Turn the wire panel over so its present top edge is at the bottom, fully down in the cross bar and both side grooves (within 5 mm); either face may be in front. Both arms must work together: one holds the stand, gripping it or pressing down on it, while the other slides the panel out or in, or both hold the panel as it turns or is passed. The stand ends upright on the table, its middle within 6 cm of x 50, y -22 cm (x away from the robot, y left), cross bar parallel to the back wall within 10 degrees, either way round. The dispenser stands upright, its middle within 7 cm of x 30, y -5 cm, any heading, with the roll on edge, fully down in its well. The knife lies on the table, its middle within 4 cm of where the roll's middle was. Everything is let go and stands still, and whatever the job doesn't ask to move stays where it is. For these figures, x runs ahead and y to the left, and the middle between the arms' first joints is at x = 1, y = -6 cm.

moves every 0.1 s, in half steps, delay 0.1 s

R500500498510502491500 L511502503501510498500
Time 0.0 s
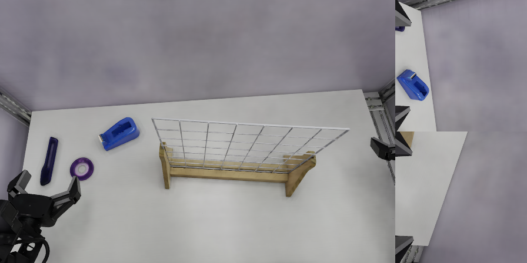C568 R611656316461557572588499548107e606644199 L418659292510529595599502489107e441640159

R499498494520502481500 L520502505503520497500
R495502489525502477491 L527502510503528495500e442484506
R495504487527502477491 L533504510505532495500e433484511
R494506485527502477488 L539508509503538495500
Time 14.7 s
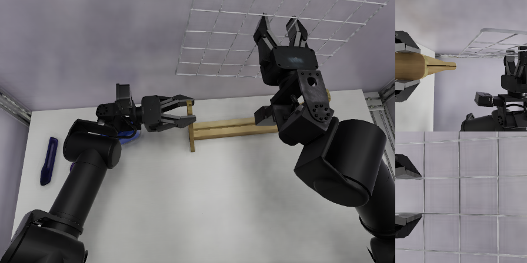C568 R538603350491499600407464491052e594646243 L498664330599499510510500401040e433641244

R506510500489502610490e419542442
R506508500489500612490e427526455
R502506500489500610490
R498506499489500610490
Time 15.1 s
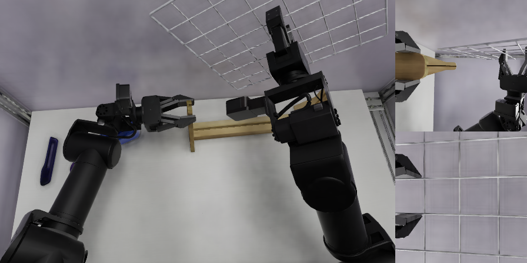C568 R538604350491500600462407497052e578653234 L498664330599499510510500401040e433641244

R502502501489502612490e433506480
R504504501489502612490e479498505
R496498499492500607490
R493492498494500609490
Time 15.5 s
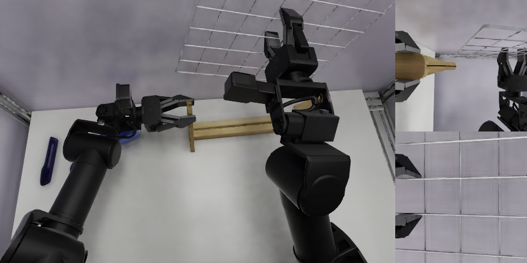C568 R539606350492502600542410505052e566655231 L498664330599499510510500401040e433641244

R495488497495502611490e497494528
R497488497494502609490e497496521
R501484496494500600490
R510486498494502598490
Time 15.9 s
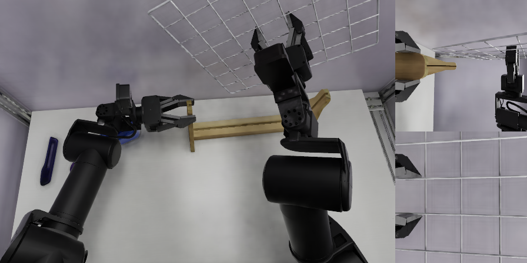C568 R537606350490501600592462509052e565654234 L498664330599499510510500401040e433641244

R514486499495504578490
R514490499495504561490
R514492499498504533490e512500499
R512494499502502508490
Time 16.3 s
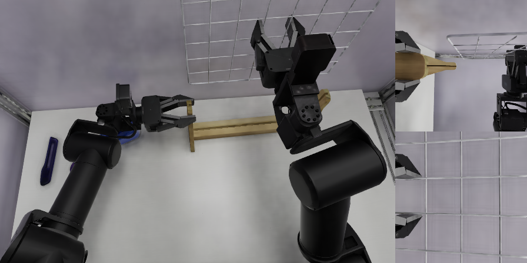C568 R537605350491501600600501509052e566654234 L498664330599499510510500401040e433641244

R506496499
R504496499
R504494499
R504494499
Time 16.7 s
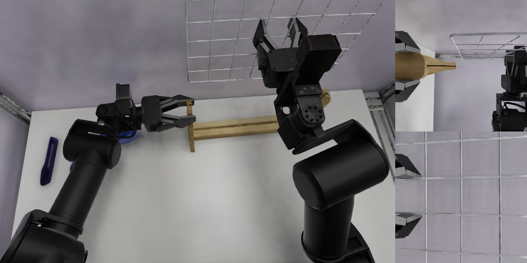C568 R538605350491500600600500509052e568654234 L498664330599499510510500401040e433641244

R502496500
R502496500
R502494500
R502496500
R502496500
R502496500
R502496500
R502496500
R502496500
R502496500
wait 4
R501504487
R502510475
R501518463498498499490
R500522459e553504466
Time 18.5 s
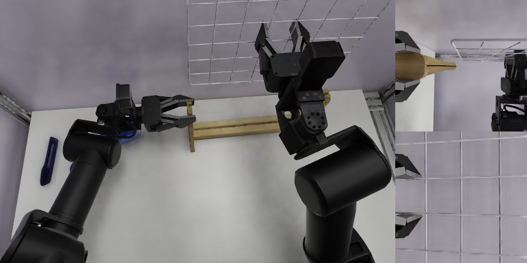C568 R539606346491500600600500509052e571655230 L498664330599499510510500401040e433641244

R501522463500496498490e564500469
R500522469
R501524481
R500526492e539496490
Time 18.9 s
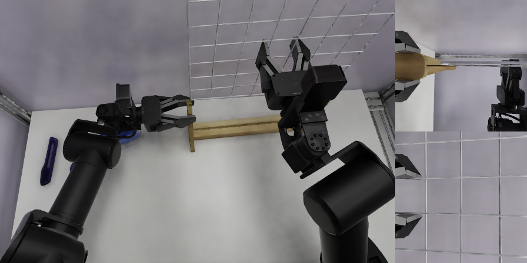C568 R539610339489500599599500511052e579655225 L498664330599499510510500401040e433641244

R500526500e547492498
R499526502
R498518500
R500516500
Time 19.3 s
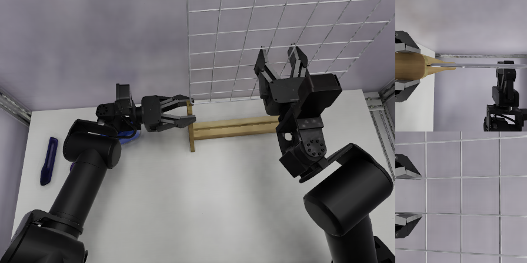C568 R539613339489500599599500511052e585654223 L498664330599499510510500401040e433641244

R500516500e532492504
R500518500e537490507
R500516502
R499512502
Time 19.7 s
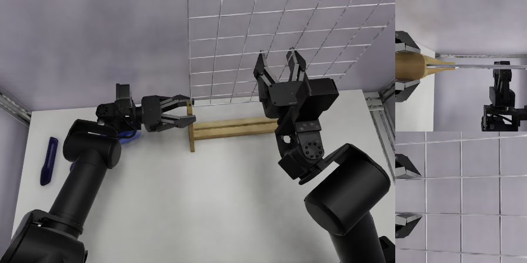C568 R539615339489500599599500511052e589653223 L498664330599499510510500401040e433641244

R498514500
R500512500e513496503
R500508500e514496505
R500504502
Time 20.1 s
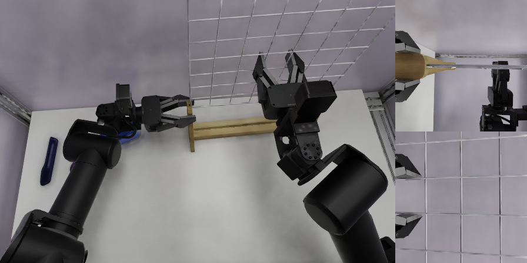C568 R539617339489500599599500511052e591653223 L498664330599499510510500401040e433641244

hold
hold
R500524502
R499544502
R500570500
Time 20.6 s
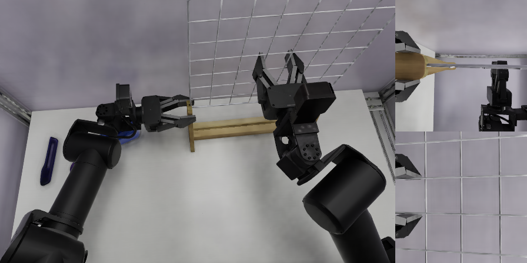C568 R539620340489499599599500511052e592652221 L498664330599499510510500401040e433641244

R500580500
R500562500
R498560499
R500566500
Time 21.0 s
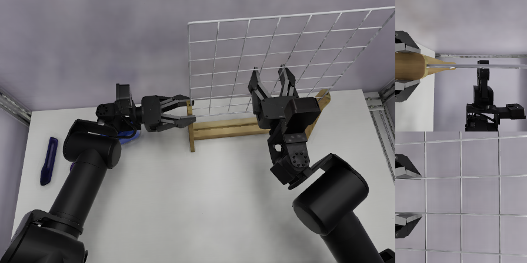C568 R539631340489499599599500511052e593652217 L498664330599499510510500401040e433641244

R500560498
R500558498
R498558500
R498562500
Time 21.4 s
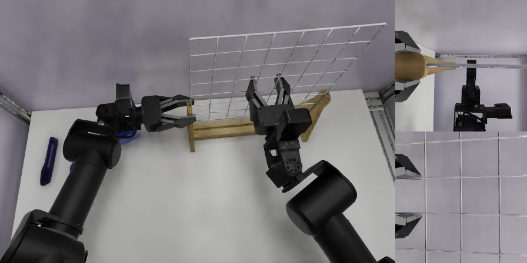C568 R539643340489499599599500511052e594652214 L498664330599499510510500401040e433641244

R500548498e506498499
R500540498e506498500
R498538500
R498530500
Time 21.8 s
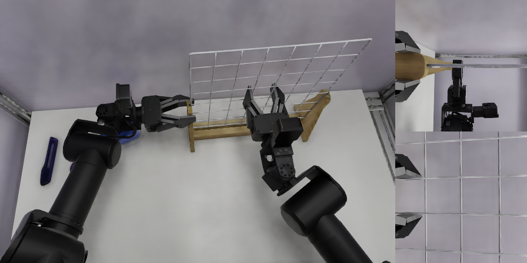C568 R539651340489500599599500511052e594652214 L498664330599499510510500401040e433641244

R500524500
R500516500
R500514500
R500514500
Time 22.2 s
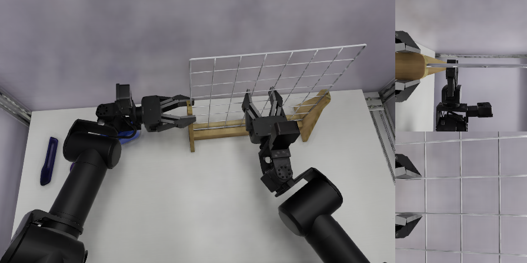C568 R539654340489500599599500511052e593652214 L498664330599499510510500401040e433641244

R498514500
R498514500e508498506
R500514500e510498508
R500512500
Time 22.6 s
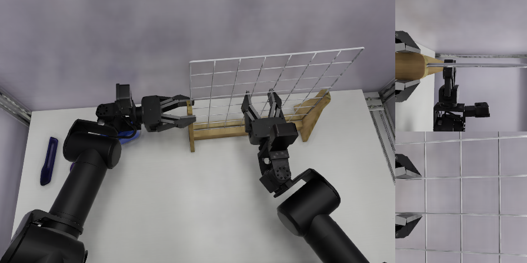C568 R539655340489499599599500511052e594652214 L498664330599499510510500401040e433641244

R500512498498500500519
R500512498498500499519
R500510500498500499517
R498508500498500499505
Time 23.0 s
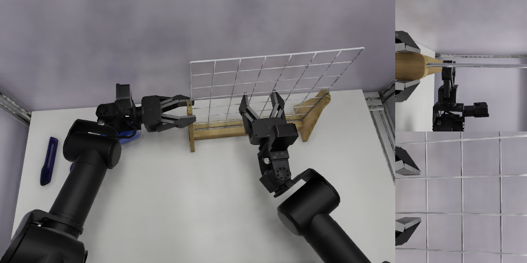C568 R539656340489499599599500511070e594652214 L498664330599499510510500401040e433641244

R500508498
R500506498
R500506498
R498504500
R498504500
R500504498
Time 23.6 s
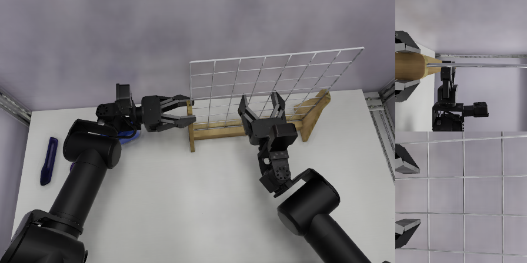C568 R539657340489500599599500511070e595651214 L498664330599499510510500401040e433641244

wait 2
R500502477 L498500500
R503502456
R511508437 L485500498500500500534
R521512429 L472500497500500500534
